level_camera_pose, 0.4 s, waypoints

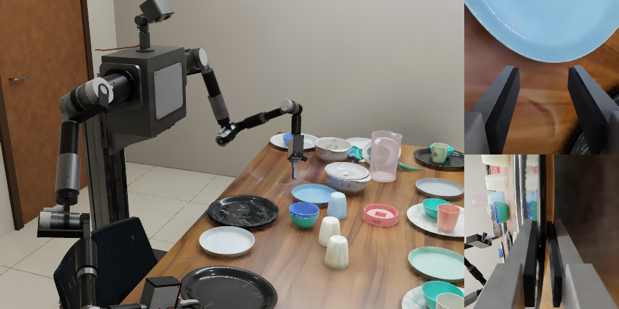R -104 835 1130, 69 35 63, -26 94 -23, 5. L 266 829 2011, -6 86 -51, 4 -51 -86, 27. Camera 907, 0 34 94, 100 0 0
R474709533569535563474594477005 L566707753494586449504449414027

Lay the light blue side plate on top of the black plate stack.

R474709533569535563474594477001 L578704764514591460527458413026
